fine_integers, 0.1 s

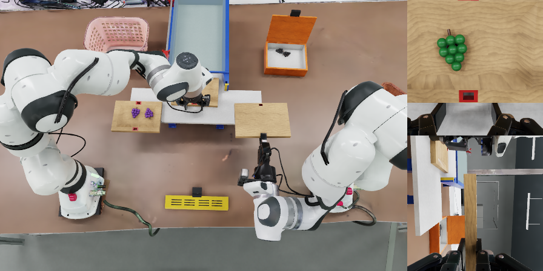R 92 -215 257, 100 -5 -1, 1 1 100, 17. L 282 41 142, 3 -2 -100, -6 -100 2, 66. Camera -304 -4 1267, 38 1 -93, -2 -100 -1
9158,-21501,25737,12311,11807,11683,1654,28206,4120,14180,31238,-917,408,6555

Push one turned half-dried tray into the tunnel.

9150,-21518,25756,12312,11813,11670,27,31741,3494,14170,31414,-799,17,6544
